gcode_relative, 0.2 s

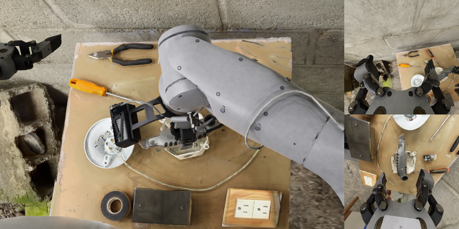R 346 -13 108, -7 23 -97, 95 30 1, 85. L 456 236 267, 82 -13 -56, -15 -99 0, 121. Camera 106 -192 956, 29 22 -93, 9 -98 -20

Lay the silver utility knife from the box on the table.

T1 G91 G1 X0.1 Y-0.5 Z-0.3 A0.0 B0.0 C0.0 S82.7
